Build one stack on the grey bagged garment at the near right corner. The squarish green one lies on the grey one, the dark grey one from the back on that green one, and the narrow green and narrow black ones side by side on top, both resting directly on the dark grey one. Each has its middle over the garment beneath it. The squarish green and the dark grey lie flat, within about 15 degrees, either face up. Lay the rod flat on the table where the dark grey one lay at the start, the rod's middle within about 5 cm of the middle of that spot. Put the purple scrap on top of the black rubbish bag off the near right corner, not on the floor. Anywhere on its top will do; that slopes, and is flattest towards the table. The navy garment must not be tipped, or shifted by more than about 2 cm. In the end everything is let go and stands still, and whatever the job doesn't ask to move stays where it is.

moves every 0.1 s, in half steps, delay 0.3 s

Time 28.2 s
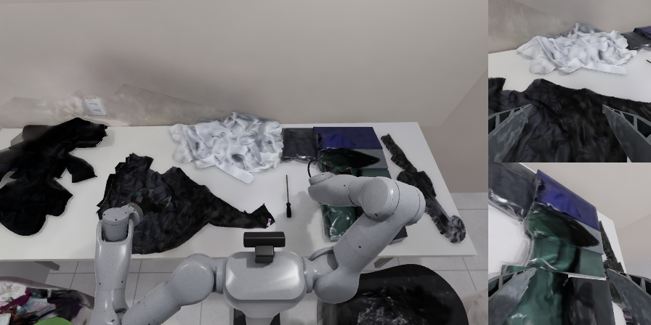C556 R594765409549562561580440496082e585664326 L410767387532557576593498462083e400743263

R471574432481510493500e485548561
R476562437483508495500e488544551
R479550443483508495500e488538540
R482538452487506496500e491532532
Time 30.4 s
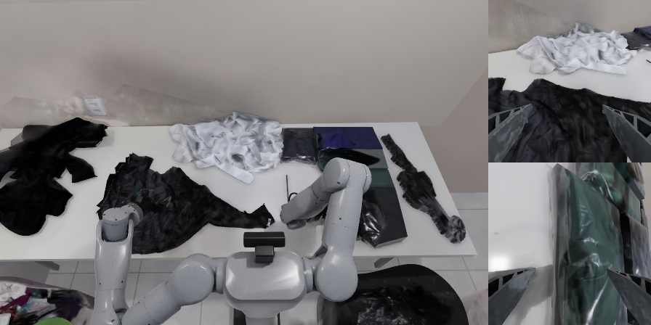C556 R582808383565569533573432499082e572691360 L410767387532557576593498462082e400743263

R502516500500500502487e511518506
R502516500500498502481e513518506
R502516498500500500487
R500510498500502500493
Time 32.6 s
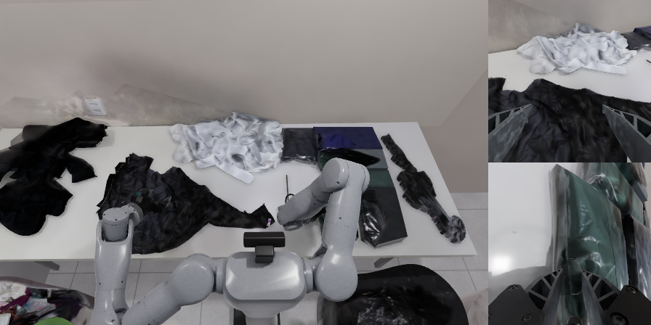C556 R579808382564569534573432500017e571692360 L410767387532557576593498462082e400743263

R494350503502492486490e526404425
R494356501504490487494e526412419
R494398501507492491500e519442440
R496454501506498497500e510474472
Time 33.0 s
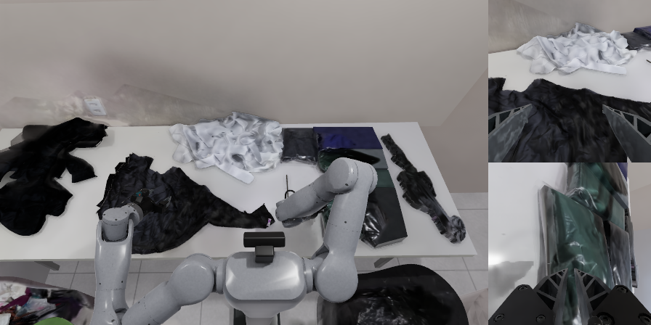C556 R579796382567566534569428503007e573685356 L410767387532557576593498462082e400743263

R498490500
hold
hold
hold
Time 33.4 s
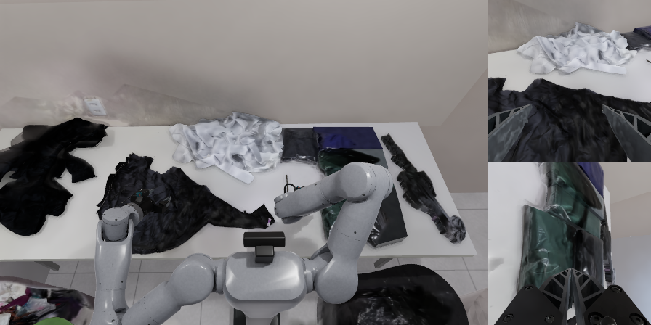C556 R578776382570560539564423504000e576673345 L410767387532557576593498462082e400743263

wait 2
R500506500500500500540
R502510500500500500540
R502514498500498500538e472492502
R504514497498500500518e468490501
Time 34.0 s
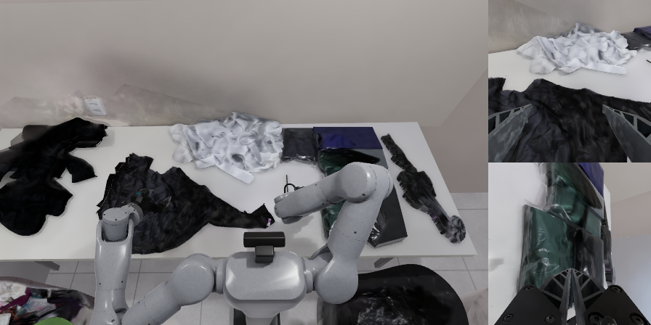C556 R578776382570560539564423504005e576673345 L410767387532557576593498462082e400743263

R506506499499500496506
R504506501
R504510499
R504510499
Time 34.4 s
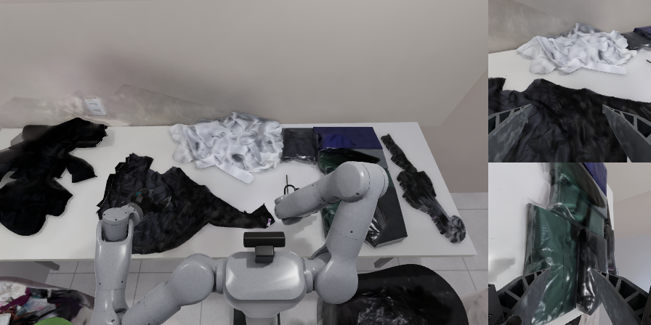C556 R578779381569561539565424504047e573672345 L410767387532557576593498462082e400743263

R504508497e484498501
R504508499e484496501
R504506499
R504506499
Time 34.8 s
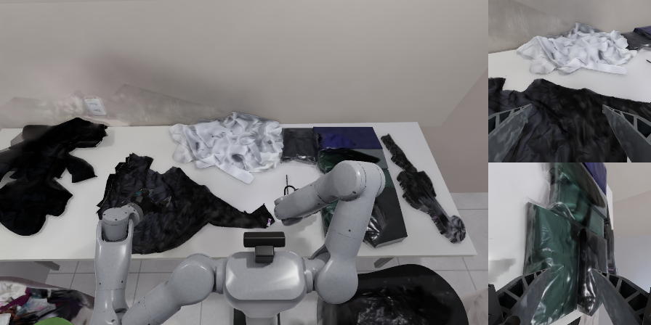C556 R578780381570560539564424504048e571673347 L410767387532557576593498462082e400743263

R504508499
R504508499
R502510500
R502510500
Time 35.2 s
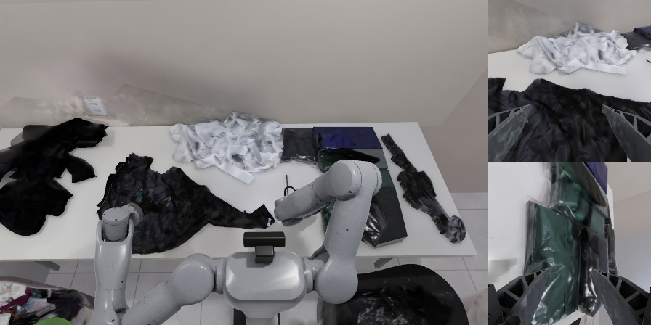C556 R578781381570560539564423503048e569673347 L410767387532557576593498462082e400743263

R504508499
R504506497
R502502500
hold
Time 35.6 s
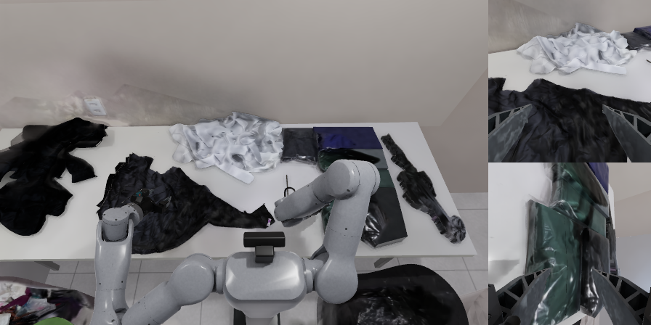C556 R578783381570560539564423503048e569674348 L410767387532557576593498462082e400743263

hold
R504530499499502508500e523522515
R512586496499506520500e565566536
R520604485496512525500e575582539
R517568479494510513500e546550521
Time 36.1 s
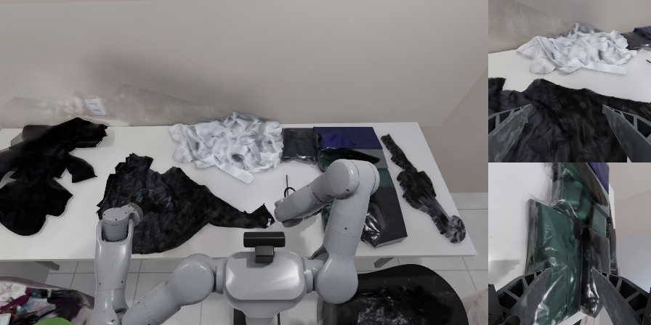C556 R578784382569561539565424503048e570676349 L410767387532557576593498462082e400743263

R507520491497504505500
hold
hold
hold
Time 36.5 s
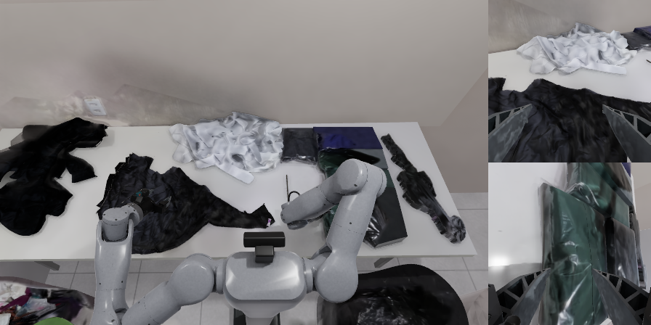C556 R581798380564569535573432501048e579685354 L410767387532557576593498462082e400743263

hold
R500528500500502500500e479518520
R500578502e439550548
R502594500e426562554
R503554495e454540532
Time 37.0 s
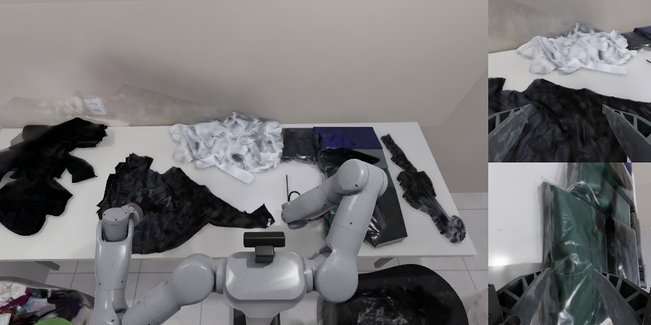C556 R581799381563569535574432501048e579687355 L410767387532557576593498462082e400743263

R502516498
hold
hold
hold
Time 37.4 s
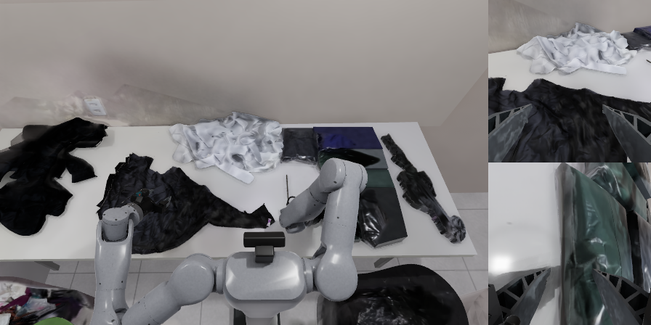C556 R581811381563569535574432501048e570694362 L410767387532557576593498462082e400743263

R502504498
R502508498502502498500
R502508498500502498460
R501506496498500498460
R493506497498498502465
R487510496499498506474
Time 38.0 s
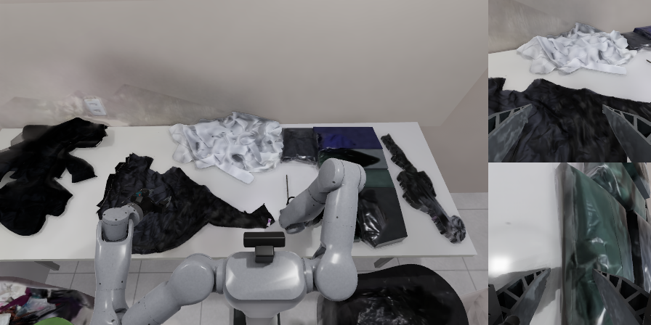C556 R581811381565568535572431499042e569695362 L410767387532557576593498462082e400743263

R489510496499498506476
R489510496497498505476
R489510496497498505476
R479502495
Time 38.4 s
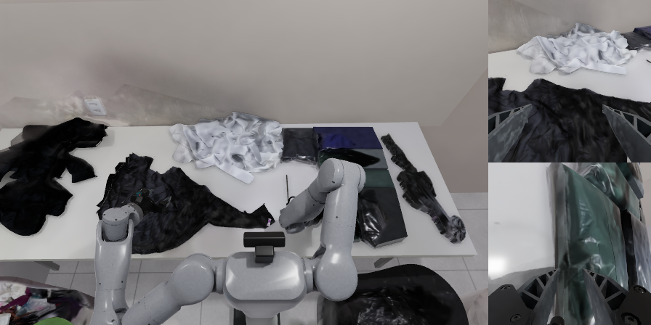C556 R583810381567566535571430498025e569695362 L410767387532557576593498462082e400743263

R471492495
R465486494499498504478
R469484495499498504483e507494495
R486488500500498500484e510498496
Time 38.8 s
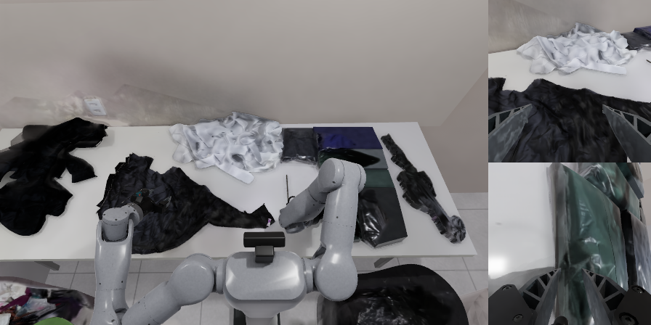C556 R581810381566567534571430499021e569694362 L410767387532557576593498462082e400743263

R494496503500500500484
hold
hold
hold
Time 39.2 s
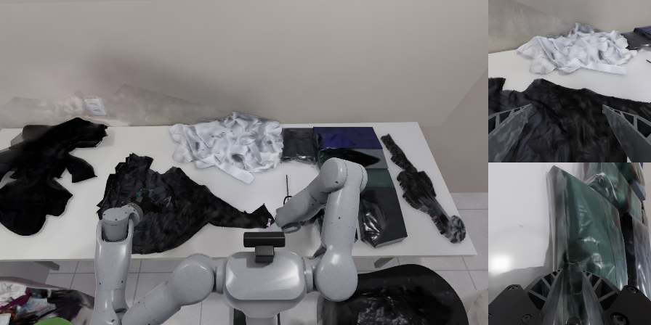C556 R577808380565568534573431500017e570693361 L410767387532557576593498462082e400743263

R500480500e507484491
R502432502499498494490e515450469
R503378504500494488490e525416443
R501350506504490487490e532400420
R500358502506490489490e531410416
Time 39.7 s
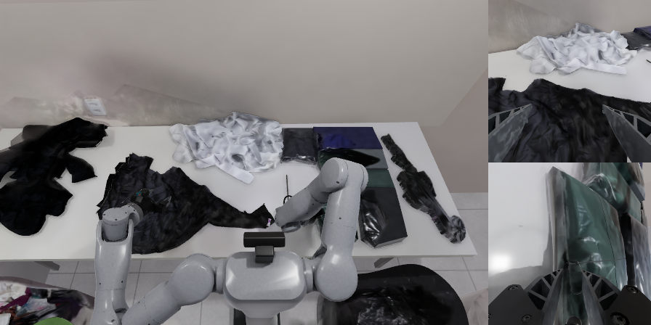C556 R577807380565568534572431501017e570692361 L410767387532557576593498462082e400743263

R500398502507492491490e522440436
R499452504506496497490e509474470
R498486502
hold
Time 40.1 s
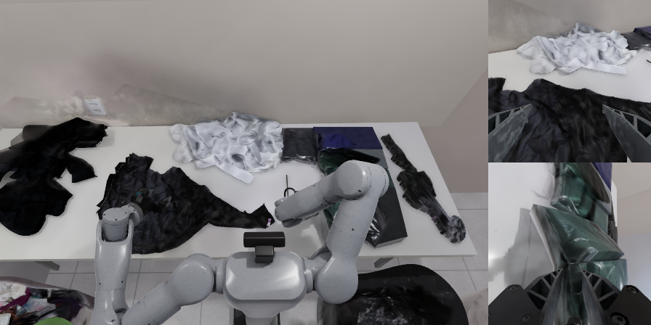C556 R578780379569562537565424505017e576675347 L410767387532557576593498462082e400743263

hold
hold
R507496507e505498495
R529486520504502499490e521492480
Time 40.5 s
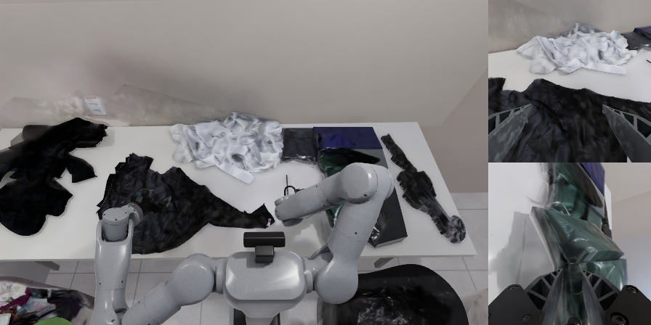C556 R578776379569561539564423505017e577672344 L410767387532557576593498462082e400743263

R564472534508506501490e542484459
R596462543511510502490e563482437
R619456538509514505490e578484421
R633462521507516507490e587494409
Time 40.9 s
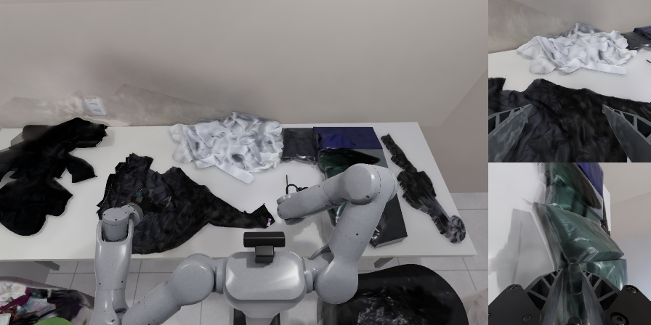C556 R579775381569560540564423505017e578672343 L410767387532557576593498462082e400743263

R634472505506516509490e588506403
R627490486500516512490e582518406
R609506474496514513490e574528415
R586516468496510511490e562532429
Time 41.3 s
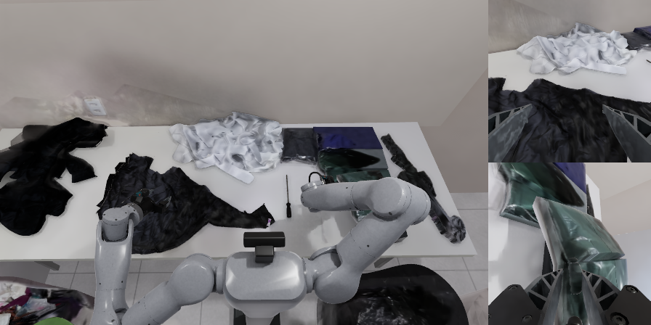C556 R601768388570560538566425498017e592669329 L410767387532557576593498462082e400743263

R560522472496506511490e546530446
R535516480497504509490e527520467
R515504494e512510486
R504498501
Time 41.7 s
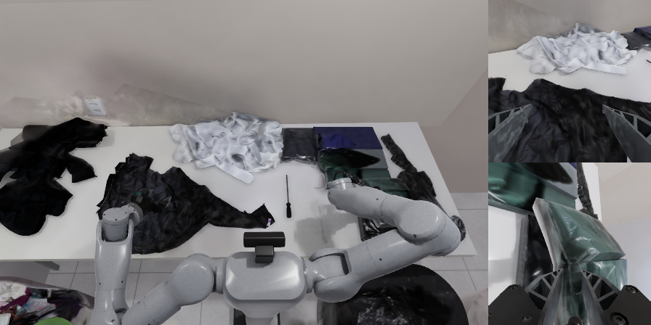C556 R624770383568567530571430495017e607674312 L410767387532557576593498462082e400743263

R504498501
R504498501
R502498502
hold
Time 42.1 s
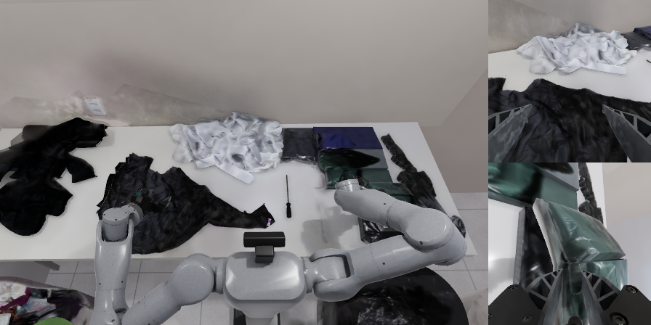C556 R626771381566569529573432495017e610676308 L410767387532557576593498462082e400743263

hold
R500512500e496500513
R499544496500502498490e491500542
R494582487e482506576
R490606473e477514595
R486604466494498499490e478522591
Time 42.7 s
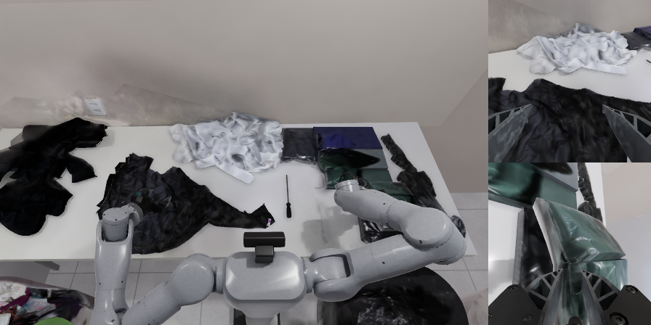C556 R627773382566569530573432493017e610677311 L410767387532557576593498462082e400743263

R489576469494496501490e484520563
R493536483e493510530
R499510492
R499502496
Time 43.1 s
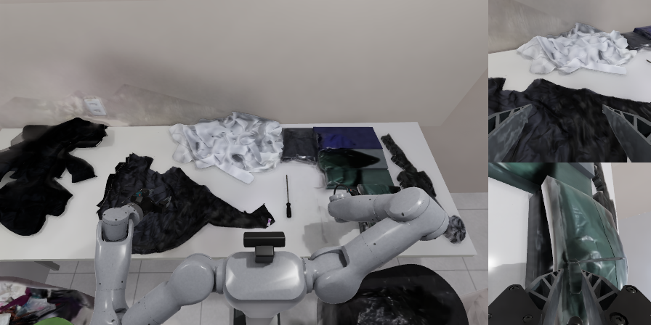C556 R625789379567568530573432492016e606679324 L410767387532557576593498462082e400743263

R499502496
R499502496
hold
R502502498500500500535
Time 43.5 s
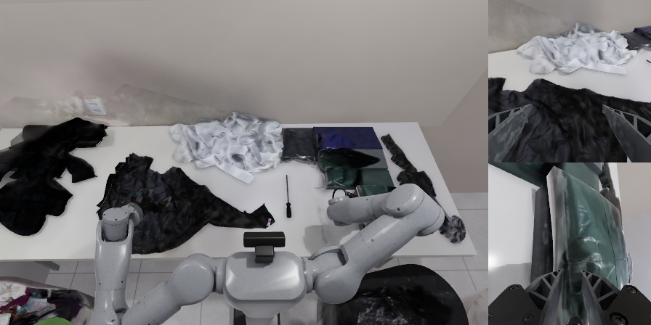C556 R624793377566569530573432494016e606680328 L410767387532557576593498462082e400743263

R502500498500500500535
R500500500500500500527
R498500500500500500508
hold
hold
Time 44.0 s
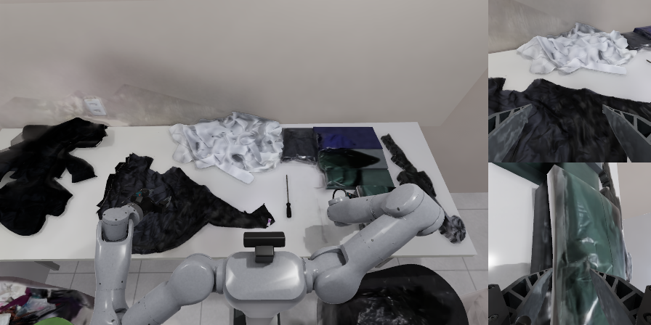C556 R625793377566569529573432494045e605680328 L410767387532557576593498462082e400743263

hold
R489494498
R481486495
R475482496
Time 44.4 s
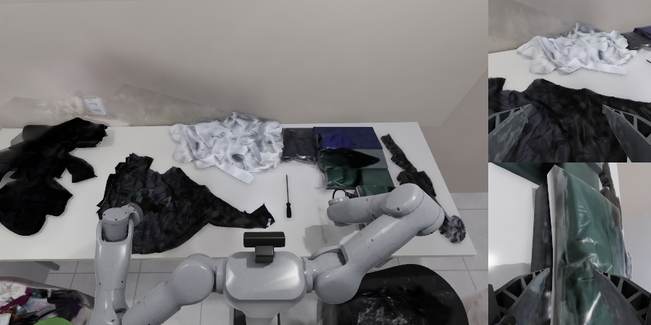C556 R625793377566569529573432494050e605680328 L410767387532557576593498462082e400743263

R477480496
R486486498
R486486498
R483484497
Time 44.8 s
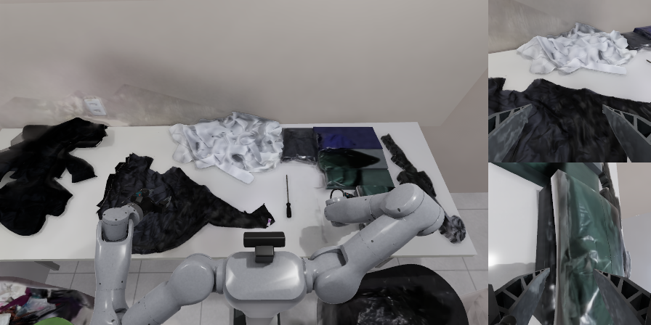C556 R622791376567569529573432494050e605679327 L410767387532557576593498462082e400743263

R488488498
R496494503
hold
hold
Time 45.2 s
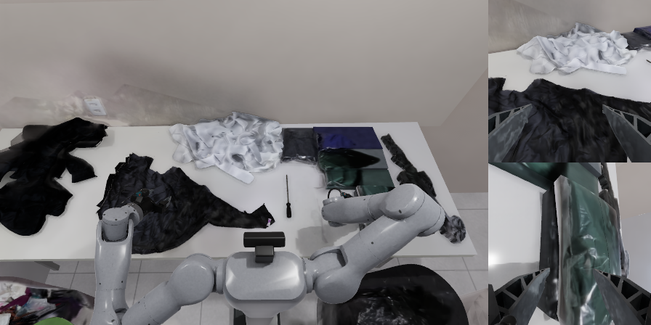C556 R618788375566569529573432494050e604677326 L410767387532557576593498462082e400743263

R500498514502498500500e497500505
R499496547504490499500e490500516
R495494594508476499500e480500529
R487492634512462496500e470502543
R471490663511452494500e462506555
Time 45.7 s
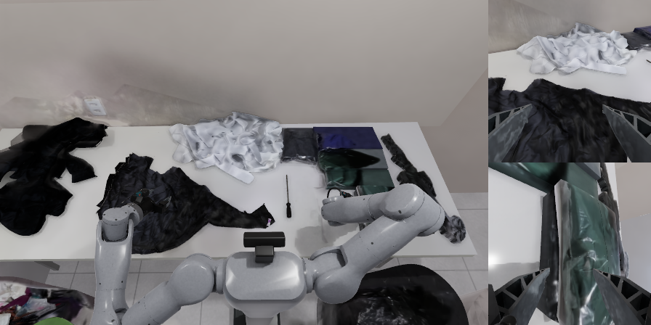C556 R618788377566569531573432495050e603676327 L410767387532557576593498462082e400743263

R451492676507444493500e455512564
R428496682500436490500e448518569
R406506673496432486500e443526572
R387516656492430485500e441534572
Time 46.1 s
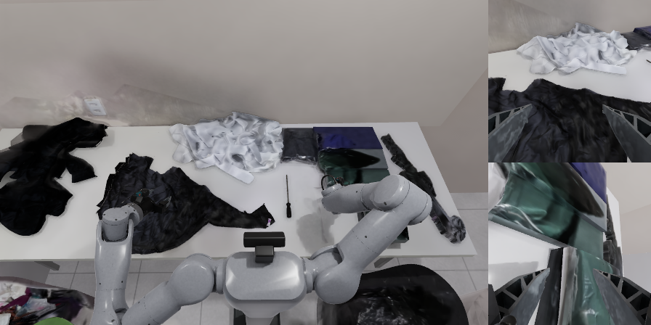C556 R614786401557565550572431508050e598677333 L410767387532557576593498462082e400743263

R377530631485432482500e440540568
R377538607482436479500e441546564
R384544583480444479500e444548556
R398546559481452481500e449546547
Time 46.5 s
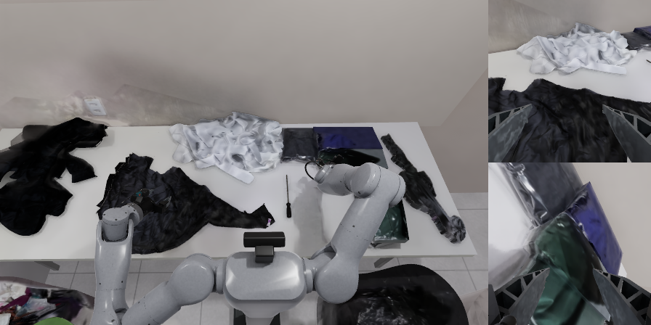C556 R595787436531563571555427541050e588681347 L410767387532557576593498462082e400743263

R416540542485462482500e457542537
R437532526490474485500e468534525
R462522514492484491500e480522515
R485510506497494496500e491510508
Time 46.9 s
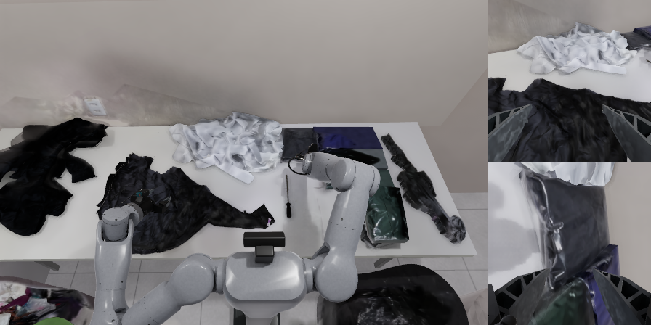C556 R570795454510571570518430569050e576690358 L410767387532557576593498462082e400743263

R496502503
hold
hold
hold
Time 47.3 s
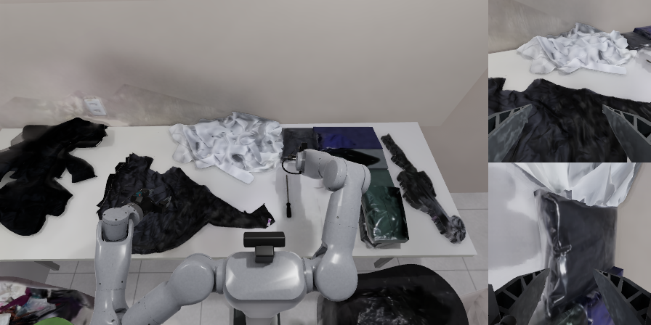C556 R564799457507573568508432573050e572694361 L410767387532557576593498462082e400743263

R500530500e489518510
R500578502e468550527
R502596498498498498500e460560529
R501562494e474538516
R500518498
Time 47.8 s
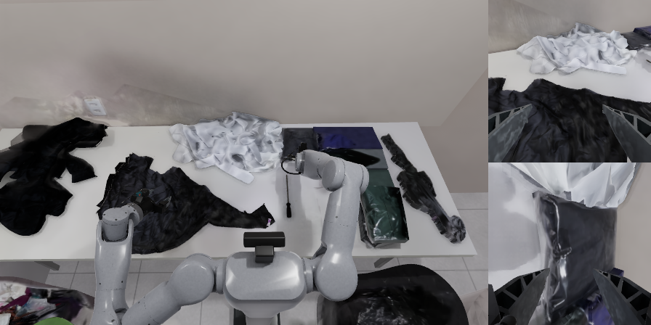C556 R563802458507572569509431572050e571696362 L410767387532557576593498462082e400743263

hold
hold
R504498501
R504498501
